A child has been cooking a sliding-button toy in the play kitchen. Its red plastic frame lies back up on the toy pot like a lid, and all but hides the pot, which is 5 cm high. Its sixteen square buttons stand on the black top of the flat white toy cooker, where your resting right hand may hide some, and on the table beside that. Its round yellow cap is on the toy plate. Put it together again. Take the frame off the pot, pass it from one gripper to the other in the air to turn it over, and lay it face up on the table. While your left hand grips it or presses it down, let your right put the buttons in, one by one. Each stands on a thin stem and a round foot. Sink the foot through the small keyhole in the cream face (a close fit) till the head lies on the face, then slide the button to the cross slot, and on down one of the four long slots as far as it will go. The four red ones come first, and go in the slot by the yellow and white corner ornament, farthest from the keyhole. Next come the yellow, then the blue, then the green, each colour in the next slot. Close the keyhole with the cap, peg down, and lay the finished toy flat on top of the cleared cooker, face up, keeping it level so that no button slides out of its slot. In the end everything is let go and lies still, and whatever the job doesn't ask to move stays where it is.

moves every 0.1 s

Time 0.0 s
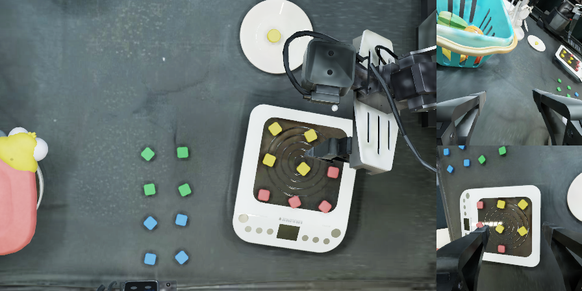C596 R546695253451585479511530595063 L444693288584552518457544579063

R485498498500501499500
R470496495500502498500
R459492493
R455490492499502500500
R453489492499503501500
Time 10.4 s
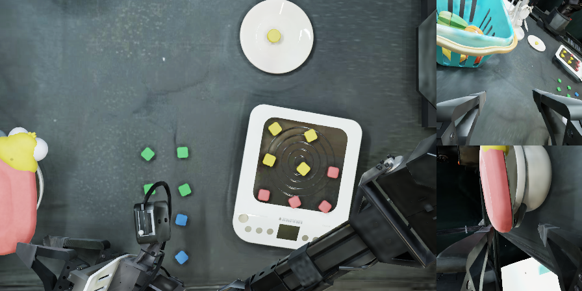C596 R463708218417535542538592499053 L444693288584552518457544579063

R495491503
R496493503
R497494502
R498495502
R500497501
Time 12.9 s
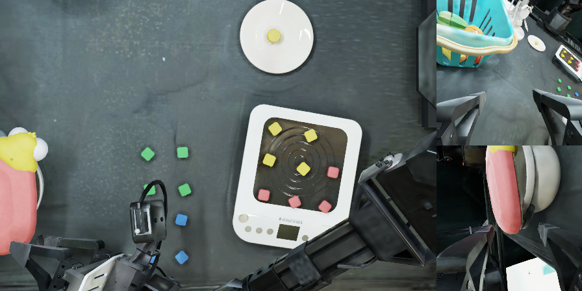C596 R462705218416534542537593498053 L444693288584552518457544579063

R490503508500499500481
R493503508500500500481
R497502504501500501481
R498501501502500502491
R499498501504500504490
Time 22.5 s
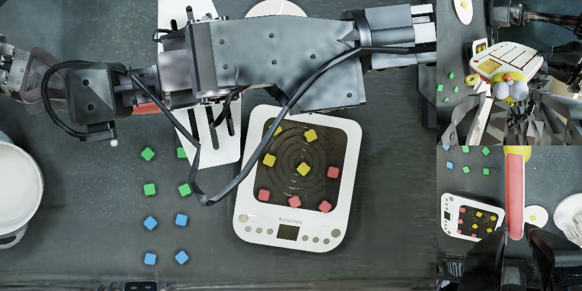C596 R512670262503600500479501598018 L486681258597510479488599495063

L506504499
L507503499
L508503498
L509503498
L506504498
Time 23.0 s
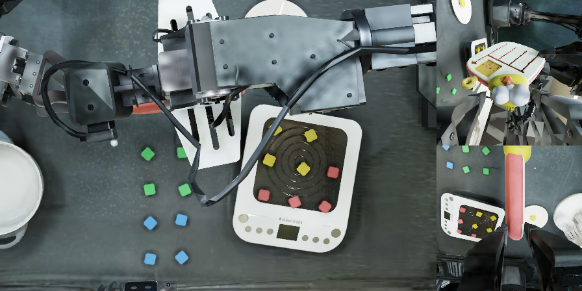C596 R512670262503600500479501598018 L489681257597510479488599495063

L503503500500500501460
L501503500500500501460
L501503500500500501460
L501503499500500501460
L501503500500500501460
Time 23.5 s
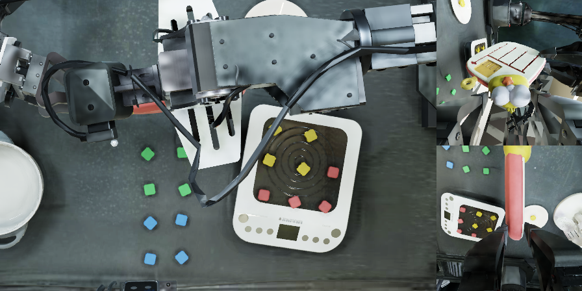C596 R512670262503600500479501598018 L490681257597511479488599495056

L501502500
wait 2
L500502500
hold
R499500500500500501521
R499500500500500501521
R500500500500500500517
R502500500 L500497500
L500497500
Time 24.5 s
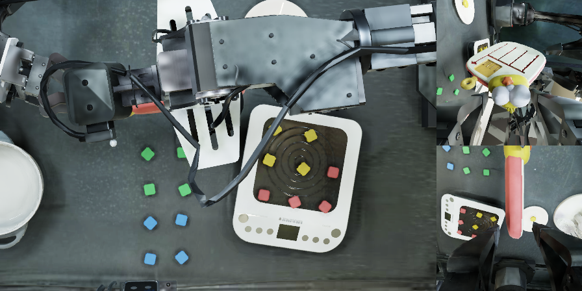C596 R512670262502600500479501598038 L490682257597512479487599495056

L500498500
L500498500
hold
hold
R507488501
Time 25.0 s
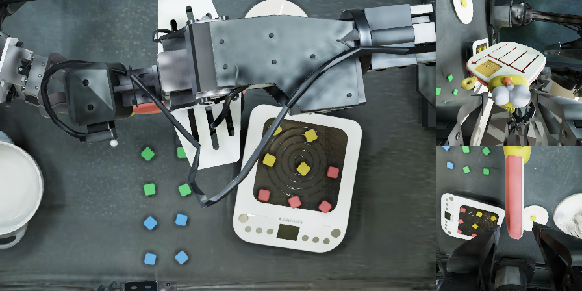C596 R512670262503600500479501598038 L490682257597511479487599495056

R514477503
R516471506500495501493 L499502502508500499490
R515471509499491503493 L499506504516500499490
R510483511498485503496 L498508505521501499490
R506494512497481502500 L498508506522501499490
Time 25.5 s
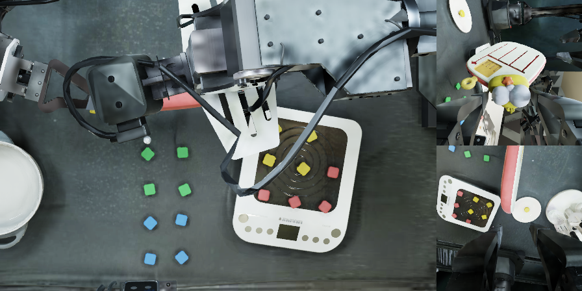C596 R517661265502600499466501594032 L490684258597514480489598513056

R503503512497479501500 L497508506522501499490
R502507512497478501500 L497508507522501499490
R503507512497478502500 L497509508522501500490
R503507512496479502500 L496509509522502500490
R503507512496479502500 L496508509522502500490
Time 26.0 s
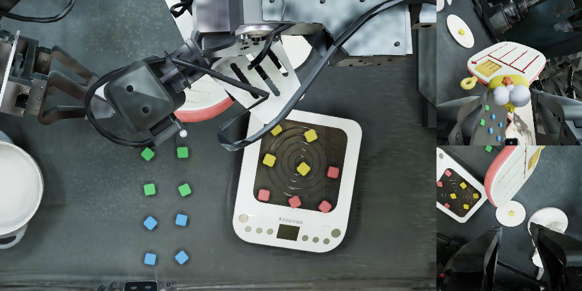C596 R516664270500600495436504577032 L489687260596519482491589546056

R503507511497479502500 L496509509522502500490
R503507510497478503500 L496509509522502500490
R503507511497478503500 L496510509522502501490
R503508511497479503500 L496509510522503501490
R503508511497479503500 L496509510521503501490
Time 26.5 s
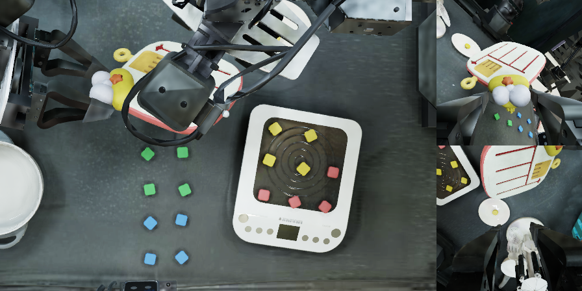C596 R516667275498600491413503550032 L489691263596525484494568573056

R503508511497479503500 L497509510521503500490
R503508510497479504500 L496509509521504501490
R501512508499479503500 L496510509521504501490
R499515505500478503500 L496510509522504501490
R497519501501478502500 L496509509522504501490
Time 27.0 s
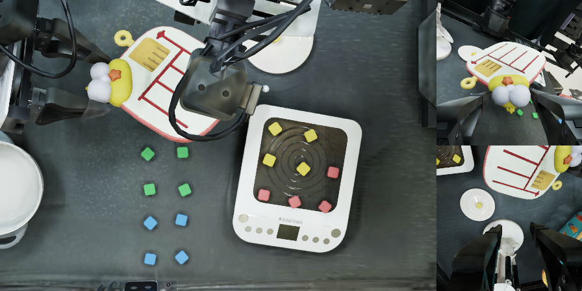C596 R515670278495599489402497518032 L488694265594530487500540592056

R496523501502479501500 L496510509521505502490
R495527499503479500500 L496510508520505502490
R494529497503478500500 L497509509520505502490
R494529495503477499500 L498512510520505502490
R494530495503477499500 L498515511520506502490
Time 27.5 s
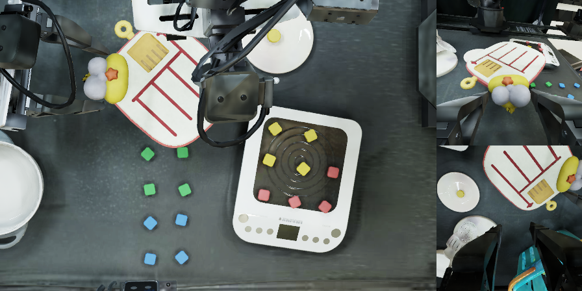C596 R511679279495600492401494484032 L487698268592537488509509599056

R495530495503477499500 L498523512514504501490
R495530495503477499500 L498530512508501501490
R495530495504478499500 L497533511503500501490
R496528495504479498500 L495533510
R499522495502485498500 L494525509
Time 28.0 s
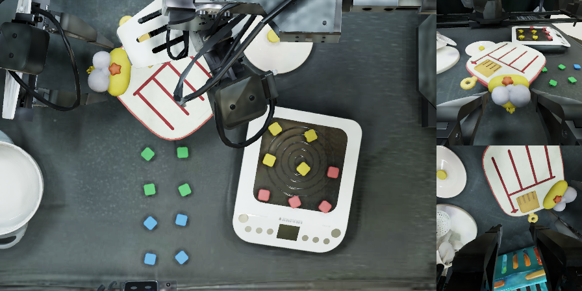C596 R507688278495600496412494453032 L487709271592538489512500599056

R500521495502486498500 L495513506
R499521496502486498500 L495507504
R499521496502485498500 L495505504
R501515496501490498500 L495505503
R503514496501492498500 L495505504
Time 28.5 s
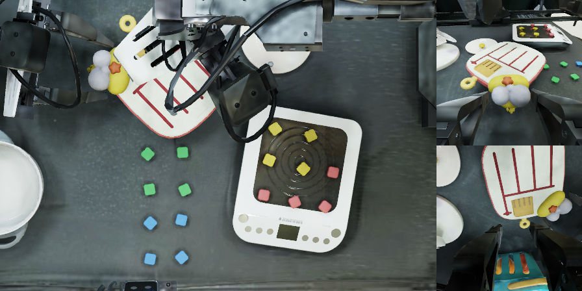C596 R505693277494600498421494439032 L487710271592538489512500599056

R503514496501492497500 L494505504
R503516496501491497500 L495504503
R502515496501490497500 L497502501
R502514497502490498500 L499501501
R503513496501492498500
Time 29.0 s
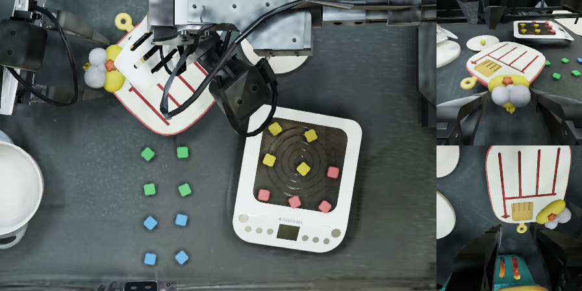C596 R503696277495600500429496430032 L486711272591539489512500599056

R504511496501495498500
R505509496500497497500
R506507496500498497500
R506507497500498497500
R505506497
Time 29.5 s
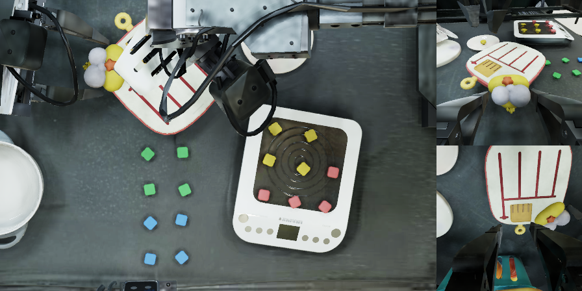C596 R503697277495600500431496428032 L486712272591539489512500599056

R505506497
R505505498
R504504498
R502502499
hold
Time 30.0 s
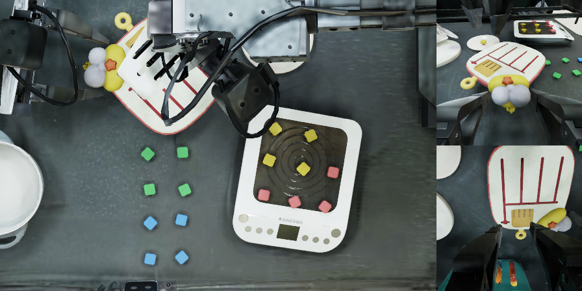C596 R505699276497600500432498427032 L486712272591539489512500599056

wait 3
R500502498500501500494 L500502501500500501490
R500505497500501500494 L500504502499500502490
R499507495 L500505504499499503490
R499505496 L500504503499499503490
R499504496 L501503503
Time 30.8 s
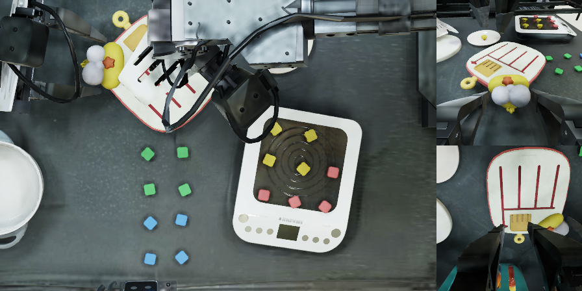C596 R505701275497600500432498427026 L485713273590542489512500599056

R499505495 L502503503499500502490
R499506495 L502504504498499503490
R499504496 L503503503
R499504497 L504501502
R499505496 L504502502499500501490
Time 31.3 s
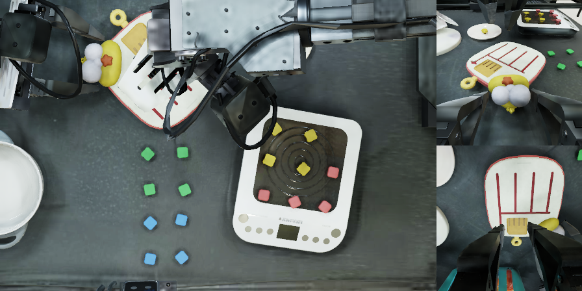C596 R505703273497600500432498427026 L484716274589545489511502599056

R499506495 L504503503
R499504496 L505501502
R499505496 L504502501
R499505496 L504503501
R499507495 L504504501
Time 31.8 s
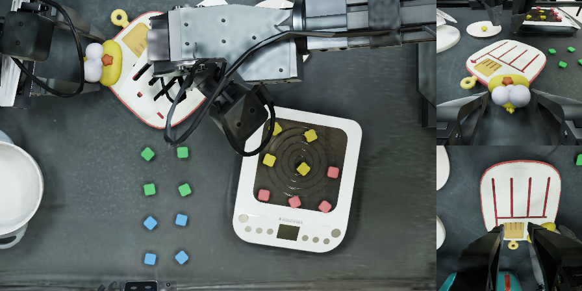C596 R505705271497600500432498427026 L484717274588546488512503599056

R499504496 L503504501
R499504496 L504503501
R499505496 L504504501
R499506495 L503506501
R500500500500500500500 L500500500
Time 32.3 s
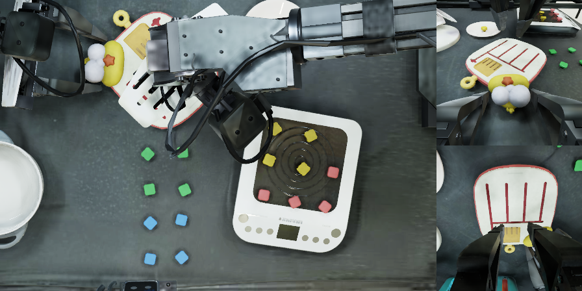C596 R505707269497600500432498427026 L485718274589544488512503599055

R500500500 L500500500500500500490
hold
hold
R499499501 L499501501500500501514
L500501500500500500508
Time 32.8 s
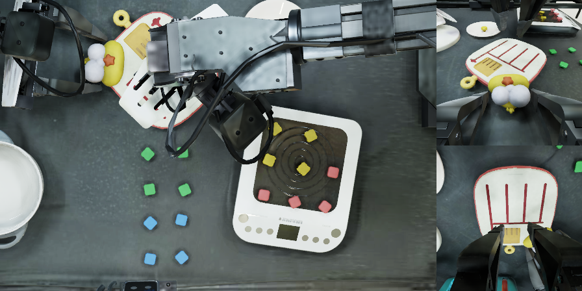C596 R505707269498600500432499427026 L485718274589544488512503599058

L500501500500500500507
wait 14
R499502499
R499505498
R498506498
R499509498
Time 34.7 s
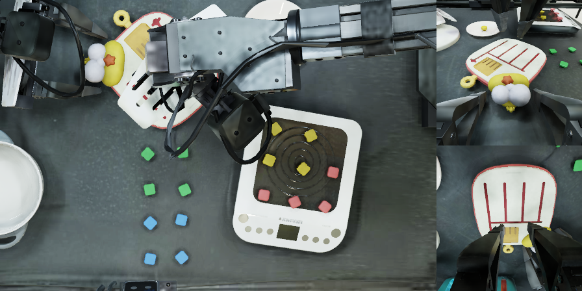C596 R504708269497600500432498427026 L485718274589544488512503599062

R500511498500501500500
R500510497
R502511497
R502512497
R502512497
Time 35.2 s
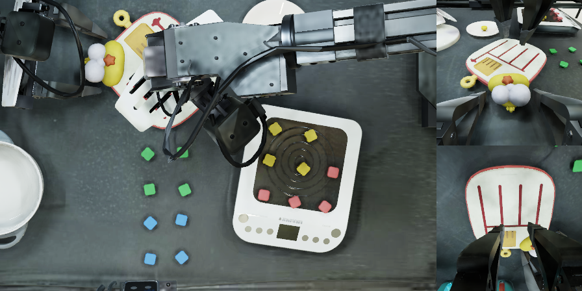C596 R503711268496600500431497427026 L485718274589544488512503599062

R503512497
R503513497
R503512498500501499500
R503512498
R503512499
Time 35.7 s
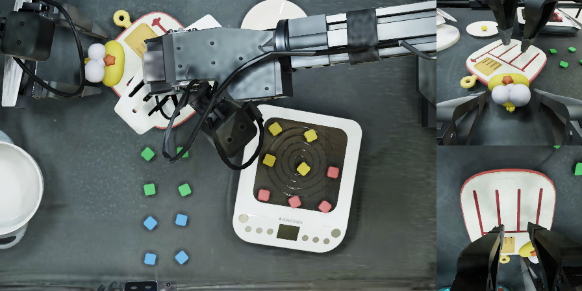C596 R503714268495600500431496428026 L485718274589544488512503599062

R503511499
R503510499
R503512499
R504512499
R503513499
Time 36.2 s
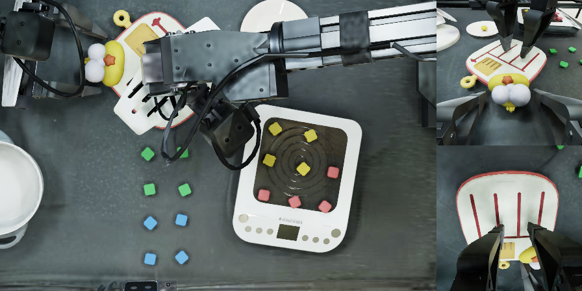C596 R503717267495600500431496428026 L485718274589544488512503599062

R503513499
R504513499
R500500500500500500500
R500500500
R501500500
hold
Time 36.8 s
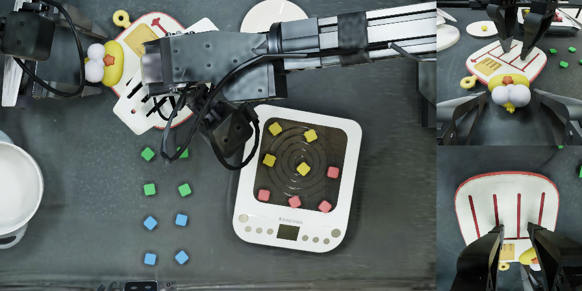C596 R502717267495600499431496428026 L485718274589544488512503599062

R501501500 L500500500500500500460
R500502500 L500500500500500500460
L500500500500500500460
L500500500500500500460
L500500500500500500460
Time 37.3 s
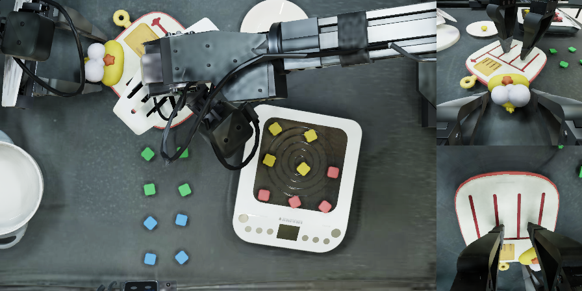C596 R502717267495600499431496428026 L485718274589544488512503599056

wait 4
R502489498500500500505
R504477497500500500505
R510468488500497500500
R514462479500494502500
R512471482500495502500
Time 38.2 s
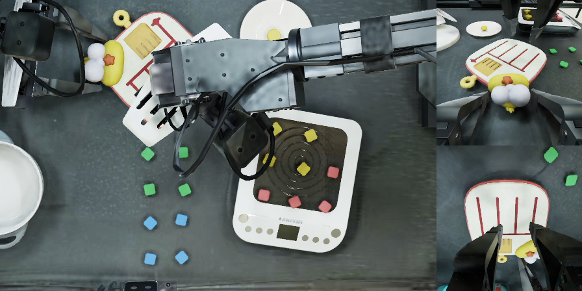C596 R506709263496600499434497425031 L485718274589544488512503599056

R518484479500491500500
R524493475501488499500
R524495476500488499500
R525495472500486500500
R526495472500485500500
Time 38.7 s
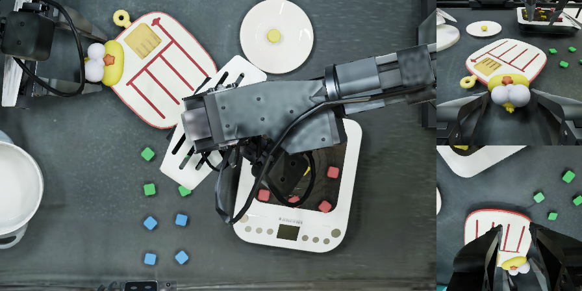C596 R515707253498600499448498415031 L485718274589544488512503599056

R524497475500487500500
R525497473501486499500
R528497473501486499500 L500501500
R525497475501487499500
R526497474500486499500
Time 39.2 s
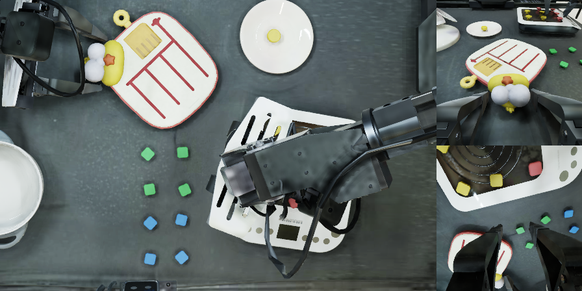C596 R525707241499600500466499406031 L485718274589544488512503599056

R525498476500486499500
R523497478500488500500
R517498485500492500500
R514502489500494500500
R512505491501495500500
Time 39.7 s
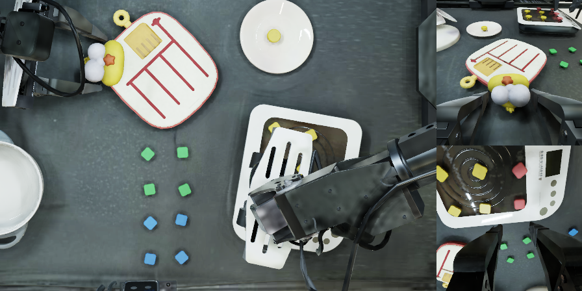C596 R533707233500600500479500402031 L485718274589544488512503599056

R511506492500496500500
R511506492500496500500
R509506495501497499500
R507505497
R505506499
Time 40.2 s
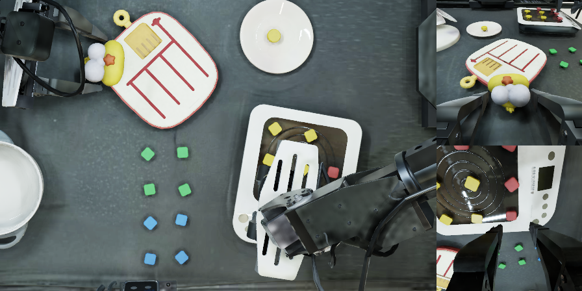C596 R535709229500600500484500401031 L485718274589544488512503599056

R504509501
R504511502
R505510501
R504508501
R505506502
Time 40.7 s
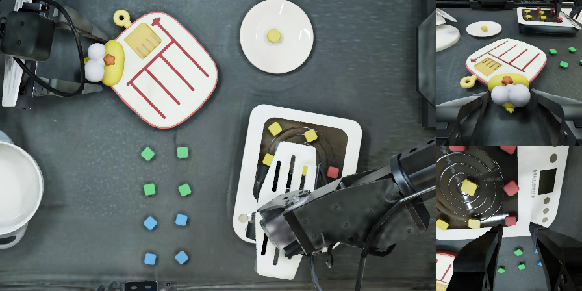C596 R535711229500600500484500401031 L485718274589544488512503599056

R504504502
R504503502
R504503502
R504503502
R504503502
R502502501
hold
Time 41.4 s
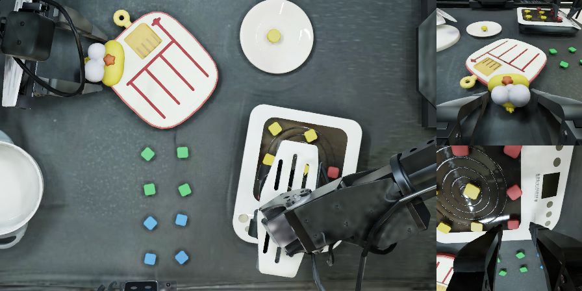C596 R536712230501600500484501401031 L485718274589544488512503599056

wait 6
R500502500
R500504500
R500506500
R500507500
R500507500
R500500500
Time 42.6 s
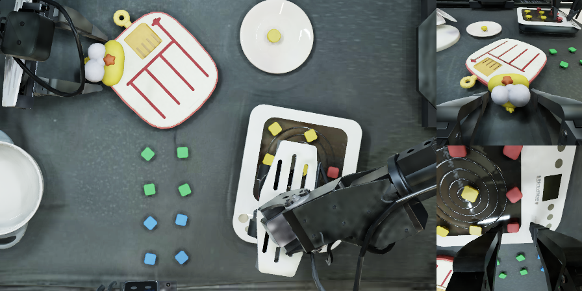C596 R536713230501600500484501401031 L485718274589544488512503599056

hold
R500500501
R500499500
R500498500
R500496500
R500497501
R500497500
R500494500
R500491502
R499491501
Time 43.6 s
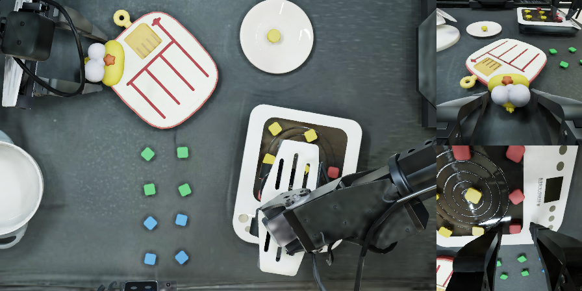C596 R537713230502600501484501401031 L485718274589544488512503599056

R498492500
R498493499
R497493499
R497494499
R497494499
R498496499
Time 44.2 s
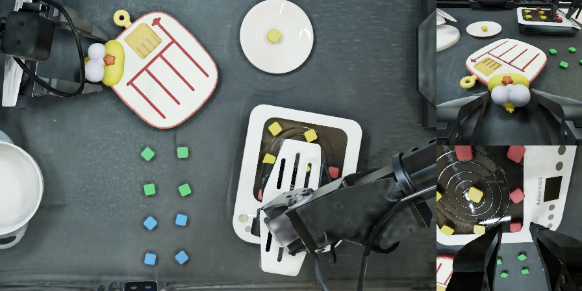C596 R537712230501600501484501401031 L485718274589544488512503599056

R498497499
R498497499
R499498499
R499499499
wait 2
R499502500
R499504500
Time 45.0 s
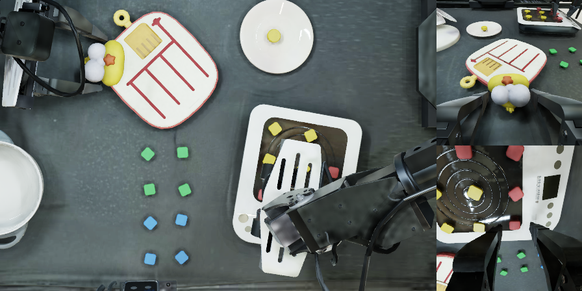C596 R537711230501600501484501401031 L485718274589544488512503599056

R499504500
R500504501
R501504501
R501504501
R501504501
R501504501
R502504501
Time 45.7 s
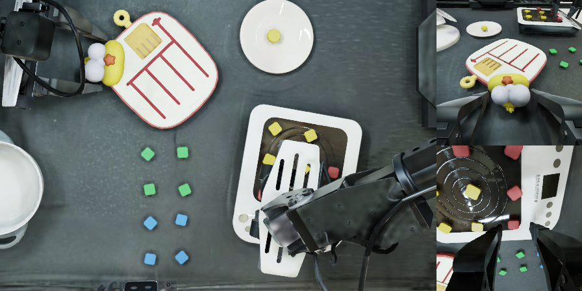C596 R536712230500600500484500401031 L485718274589544488512503599055

R501503501
R501501501
hold
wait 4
R501500500500500500469
R501500500500500500469 L500499500
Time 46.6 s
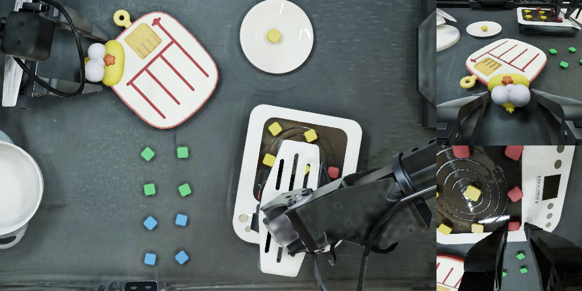C596 R537712230501600500484501401015 L485718274589544488512503599055

R500500500500500500482
R500500500500500500488
R500500500500500500488
R500500500500500500488
R500495501
R500490500
R494482511500503501490
R485474520499506502490
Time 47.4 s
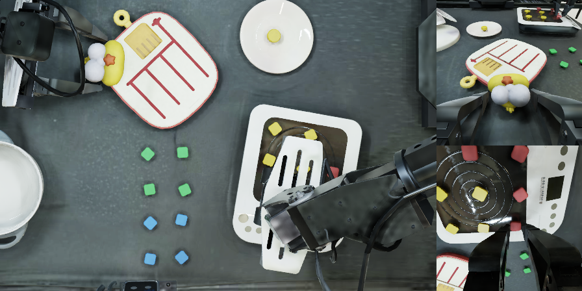C596 R537710232502600501483502402013 L485718274589544488512503599055

R484477518499505502490
R482485521499507502490
R479491526499510503490
R476492531499513503490
R474493534499514503490
